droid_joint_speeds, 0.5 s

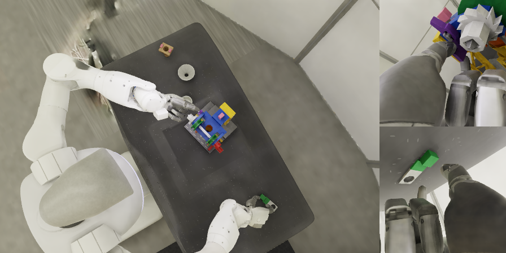R joints 98 -41 -49 71 -27 -41 -39, 597 -384 55, 42 12 -90, -30 95 -2, 38, tips -51 -74 197, -47 -118 196, -23 -77 97, -4 -81 91, 15 -88 82. L joints 77 -58 8 107 41 -39 -16, 527 100 262, 57 -82 3, 9 3 -100, 18, tips -42 84 195, -41 110 194, -21 75 100, -1 76 94, 18 83 84. Camera 385 -87 1322, 8 14 -99, 87 -50 0

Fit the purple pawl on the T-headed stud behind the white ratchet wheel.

[0.00, 0.00, 0.00, 0.00, 0.00, 0.00, 0.00, 0.58, 0.000, 0.000, 0.000, 0.000, 0.000, 0.000, 0.000, 0.000, 0.000, 0.000, 0.000, 0.000, 0.000, 0.000, 0.000, -0.08, -0.01, -0.04, 0.03, -0.22, 0.15, 0.28, 1.00, 0.000, 0.000, 0.000, 0.000, 0.000, 0.000, 0.000, 0.000, 0.000, 0.000, 0.000, 0.000, 0.000, 0.000, 0.000]
